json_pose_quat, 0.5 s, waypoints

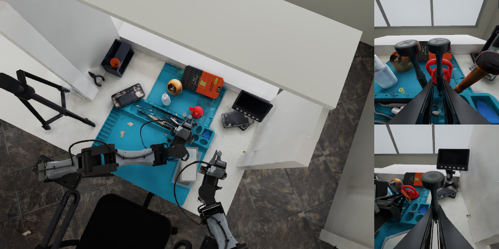R 355 -193 138, 97 14 -19, 14 -99 -1, 10. L 448 -31 59, 98 0 -17, 0 -100 1, 19. Camera 236 -111 1098, 18 8 -98, 42 -91 0
{"right": {"position": [0.355, -0.193, 0.138], "rotation": [0.048, -0.769, -0.052, -0.635], "gripper": 0.010}, "left": {"position": [0.448, -0.031, 0.059], "rotation": [0.005, 0.766, 0.003, 0.643], "gripper": 0.019}}

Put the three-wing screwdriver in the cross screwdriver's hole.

{"right": {"rotation": [0.046, -0.769, -0.045, -0.635], "gripper": 0.000}, "left": {"position": [0.450, -0.034, 0.060], "rotation": [0.010, 0.768, 0.003, 0.640], "gripper": 0.018}}
